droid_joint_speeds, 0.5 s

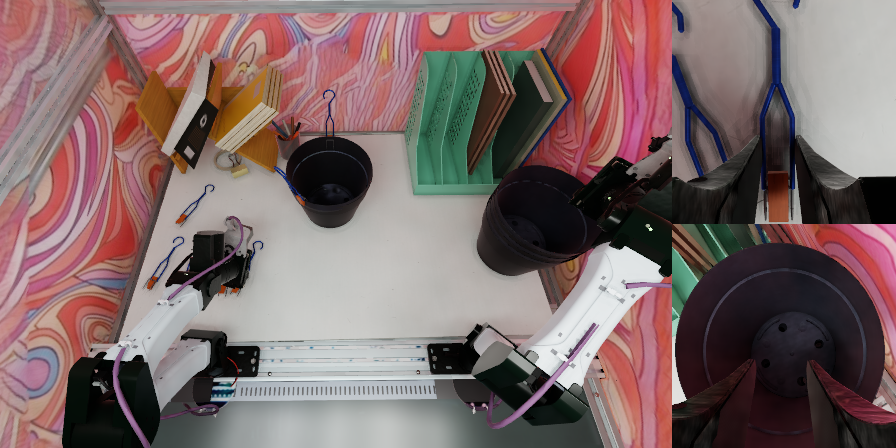R joints -43 62 83 -51 -14 3, 242 -474 336, 77 -41 -48, -54 -83 -16, 36. L joints -5 57 20 -17 7 11, 224 272 21, 58 -18 -80, -31 -95 -1, 24. Camera -111 15 849, 50 0 -86, -1 -100 -1

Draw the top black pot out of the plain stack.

[-0.42, 0.02, -0.11, 0.15, -0.13, -0.07, 0.62, -0.01, -0.01, -0.01, 0.00, -0.01, 0.00, 0.48]
